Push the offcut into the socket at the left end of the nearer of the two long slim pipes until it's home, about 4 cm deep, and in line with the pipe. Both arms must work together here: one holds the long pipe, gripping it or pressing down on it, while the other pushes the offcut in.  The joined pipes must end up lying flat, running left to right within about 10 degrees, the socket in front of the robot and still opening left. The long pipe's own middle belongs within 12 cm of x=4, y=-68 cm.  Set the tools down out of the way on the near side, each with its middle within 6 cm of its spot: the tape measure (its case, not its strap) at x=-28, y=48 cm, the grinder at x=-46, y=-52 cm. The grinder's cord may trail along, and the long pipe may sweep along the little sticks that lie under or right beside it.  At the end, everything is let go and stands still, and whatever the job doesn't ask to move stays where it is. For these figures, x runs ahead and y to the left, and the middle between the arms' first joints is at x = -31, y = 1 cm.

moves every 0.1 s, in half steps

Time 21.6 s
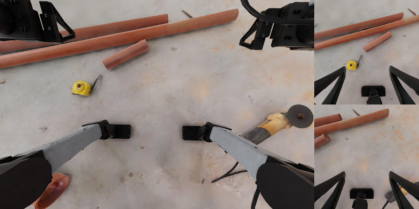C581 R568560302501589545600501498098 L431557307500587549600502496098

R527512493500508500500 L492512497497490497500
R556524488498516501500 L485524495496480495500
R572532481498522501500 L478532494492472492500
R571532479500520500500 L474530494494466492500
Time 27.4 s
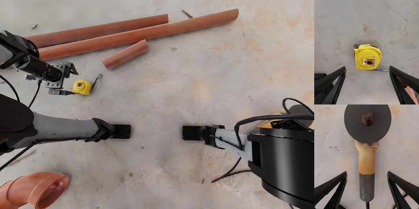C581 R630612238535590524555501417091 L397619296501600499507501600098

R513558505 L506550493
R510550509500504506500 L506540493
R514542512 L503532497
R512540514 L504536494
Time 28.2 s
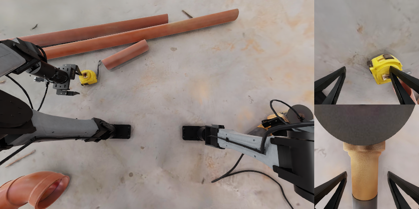C581 R635626240535590525555502416091 L396626298500600504507496600098

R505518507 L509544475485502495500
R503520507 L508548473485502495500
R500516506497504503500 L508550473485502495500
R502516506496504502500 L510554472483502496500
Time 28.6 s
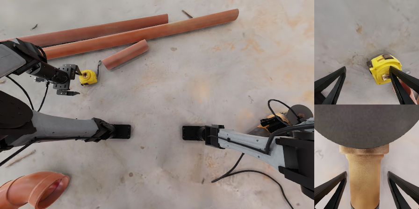C581 R636628241535590525555502416091 L396626298500600506507494600098

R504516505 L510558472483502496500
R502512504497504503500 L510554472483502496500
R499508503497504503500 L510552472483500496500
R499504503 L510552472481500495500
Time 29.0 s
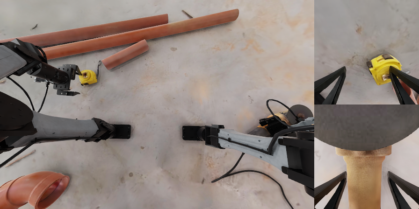C581 R636630241535590525554502416091 L396627299500600507508493599097

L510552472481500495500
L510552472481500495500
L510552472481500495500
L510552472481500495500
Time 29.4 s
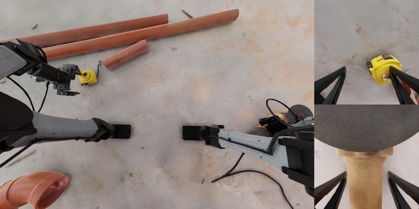C581 R636630241535591524554502416091 L396627299500600507508493599097

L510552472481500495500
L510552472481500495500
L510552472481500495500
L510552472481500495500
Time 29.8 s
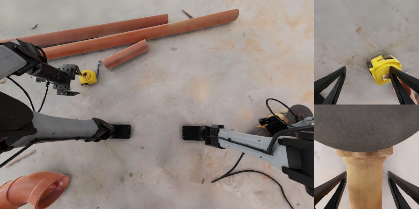C581 R636630241535591523553501415091 L396627299500600507508493599097

L507520480481500495500
L506488489481500495500
L508460503483494496500
L506438519489488500500
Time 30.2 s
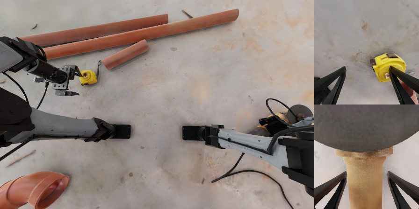C581 R636630241535591523553501415091 L397624296504600497505503600097

L508436546500478504500
L512446564505468507500
L513470547503472503500
L514480540503470501500
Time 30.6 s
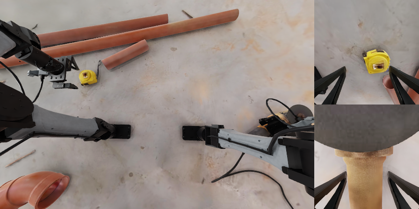C581 R636630241535591523553501415091 L399618303503600497492503600097

L515478537503470501500
L518476542503472503500
L512478534503480503500
L510480530503482503500
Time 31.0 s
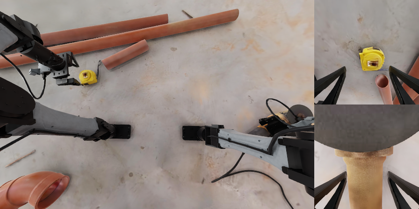C581 R636630241535591523553501415091 L401617306502600497479503598097

L511480526503484501500
L512480530503486501500
L512480530503486501500
L512480530503486501500
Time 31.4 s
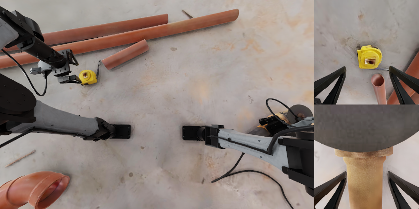C581 R636630241535591523553501415091 L402616309502600497471504596097

L512480530503486501500
L510482524503490503500
L508484518503494503500
L504486516
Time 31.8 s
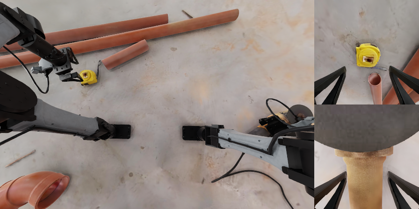C581 R636630241535591523553501415091 L403616310502600497465504594097

L504486516
L504486516
L504486516
L505488511
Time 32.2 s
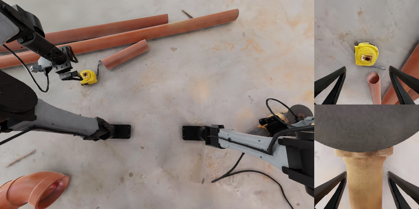C581 R636630241535591523553501415091 L403615312501600498465502594097

L502492506
L501496502
hold
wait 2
L504530498500504500500
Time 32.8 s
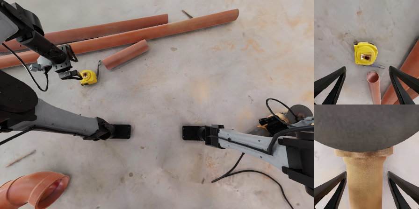C581 R636630241535591523553501415091 L403614312501600499465502594097

L507554495500508500500
L512568486497508497500
L514572477491508495500
L511566480494506496500
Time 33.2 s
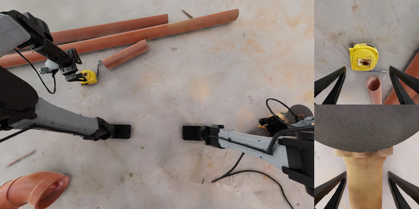C581 R636630241535591523553501415091 L403622313500600500467500594097

L510558483494506496500
L510550483494506496500
L510538483495506498500
L510534483497506497500
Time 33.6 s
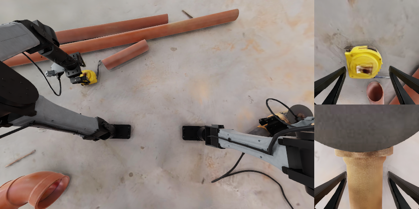C581 R636630241535591523553501415091 L404627313500600500467500594097

L508532484497506497500
L508534484495504498500
L508536484494504496500
L508536484494504496500
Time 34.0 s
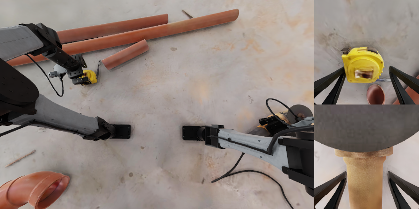C581 R636630241535591523553501415091 L404630313500600500468500595097

L508534484494504496500
L508528484497504497500
L508522482497504497500
L509518481497504497500
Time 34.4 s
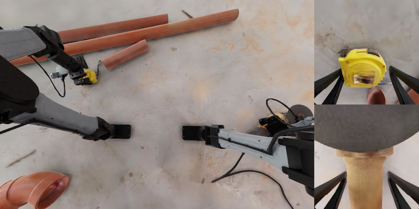C581 R636630241535591523553501415091 L404632312501600499468501595097

L508516484497504497500
L508514484497504497500
L507514486
L506510489
